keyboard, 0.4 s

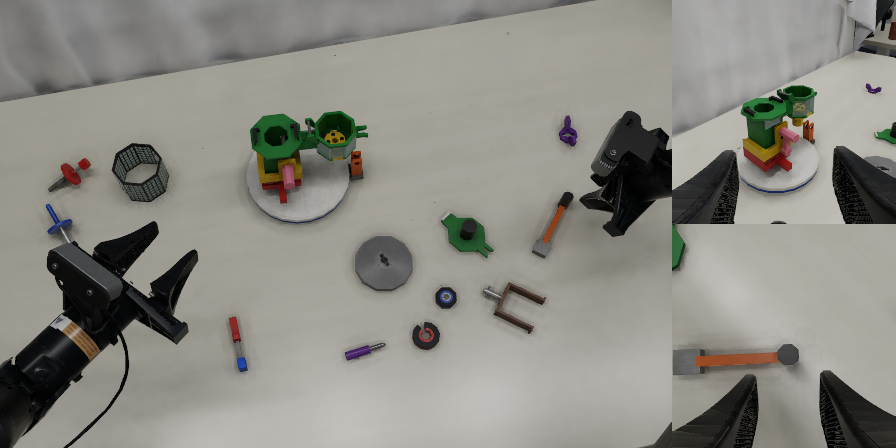R 356 908 471, -43 87 26, 51 0 86, 32. L -188 774 327, 58 18 80, 81 -1 -58, 52. Camera 986, 0 91 42, 100 0 0

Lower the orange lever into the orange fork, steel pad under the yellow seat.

R> a7 f14 w3 q1 L> x1
